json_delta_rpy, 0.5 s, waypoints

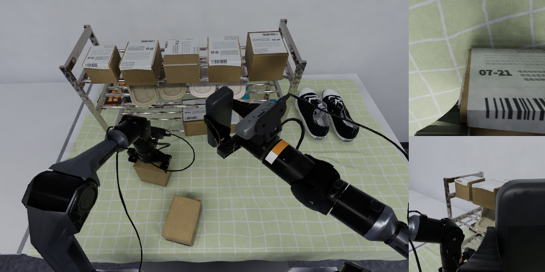R 300 -16 406, 73 69 0, 69 -73 -1, 62. L 353 209 64, -4 1 -100, -25 -97 0, 88. Camera -5 7 749, 58 3 -82, 0 -100 -3

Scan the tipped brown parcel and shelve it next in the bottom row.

{"right": {"position": {"x": -0.1, "y": 0.0, "z": 0.2}, "grip": 0.21}, "left": {"position": {"x": 7.5, "y": -11.4, "z": 34.6}, "rotation": {"roll": -6.0, "pitch": -22.2, "yaw": -0.3}, "grip": 0.71}}
